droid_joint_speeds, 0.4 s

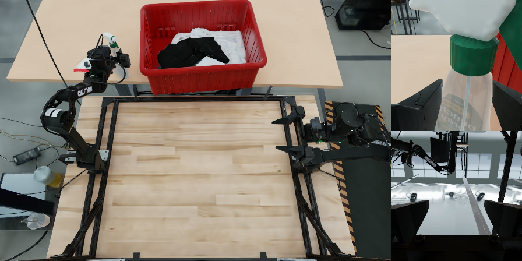R joints 0 24 45 -24 0 -1, 2 -236 336, 0 100 -5, -100 0 -2, 80. L joints 81 97 54 30 -3 -1, 500 390 185, 97 -10 -22, -10 -99 0, 43. Camera -297 25 1002, 43 -1 -90, -1 -100 0

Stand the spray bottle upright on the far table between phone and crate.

[0.00, 0.00, 0.00, 0.00, 0.00, 0.00, 0.00, 0.00, 0.03, -0.03, 0.06, 0.00, 0.00, 1.00]
